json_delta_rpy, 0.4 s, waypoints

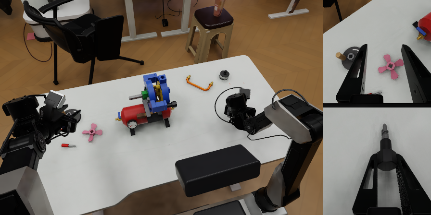R 371 -369 35, 67 -48 -57, -53 -84 10, 22. L 415 291 214, 76 -44 -49, -58 -80 -18, 42. Camera -51 109 805, 55 -16 -82, -27 -96 0

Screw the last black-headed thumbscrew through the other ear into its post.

{"right": {"position": {"x": 65.1, "y": 53.9, "z": 9.5}, "rotation": {"roll": -0.2, "pitch": 2.8, "yaw": 25.0}, "grip": 0.00}, "left": {"position": {"x": 15.6, "y": -6.6, "z": -26.5}, "rotation": {"roll": 18.1, "pitch": 2.3, "yaw": -10.4}}}
